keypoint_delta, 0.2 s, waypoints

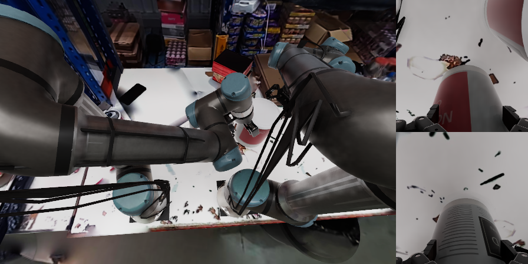R 341 595 454, -37 91 -20, 48 0 -88, 88. L 223 596 389, 37 91 20, -48 0 88, 88. Camera 757, 3 86 51, 100 -3 0

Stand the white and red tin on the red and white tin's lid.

R491500509493500482514500495 L509495490486499506507499520
